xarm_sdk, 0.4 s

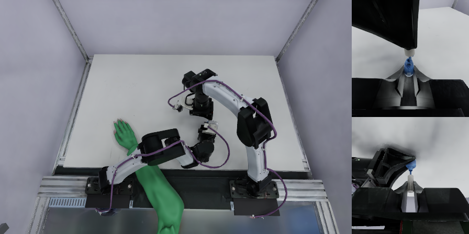R 299 -120 105, -4 -7 -100, 100 -8 -4, 15. L 297 -125 26, 98 -20 -3, -20 -98 -3, 21. Camera -176 12 933, 49 2 -87, 2 -100 -1
right.set_servo_cartesian([299.4, -120.2, 104.8, -177.9, 4.1, 85.5])
right.set_gripper_position(150)
left.set_servo_cartesian([297.0, -125.3, 25.7, -135.8, -87.5, -55.6])
left.set_gripper_position(199)

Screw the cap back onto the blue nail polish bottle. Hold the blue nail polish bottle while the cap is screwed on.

right.set_servo_cartesian([298.0, -117.4, 97.2, -178.7, 5.5, 85.3])
right.set_gripper_position(0)
left.set_servo_cartesian([297.0, -125.3, 25.7, -133.4, -87.5, -58.0])
left.set_gripper_position(0)
